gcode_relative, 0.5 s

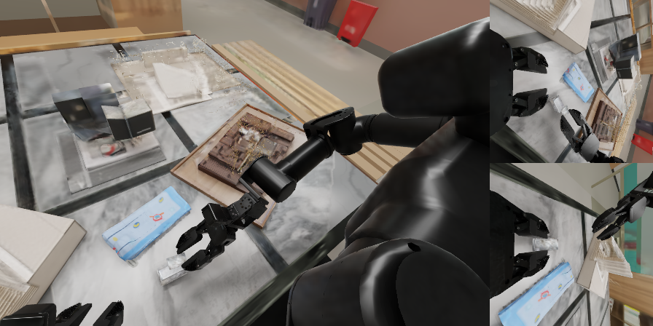R 262 299 82, 10 81 -58, 99 -13 0, 31. L 244 490 152, 57 -35 -74, -53 -85 0, 40. Camera 59 337 732, 46 -46 -75, -58 -80 13

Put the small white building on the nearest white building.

T1 G91 G1 X2.7 Y13.4 Z-34.5 A0.0 B0.2 C-0.1 S0.0
T2 G91 G1 X0.0 Y0.0 Z0.0 A0.0 B0.0 C0.0 S40.1
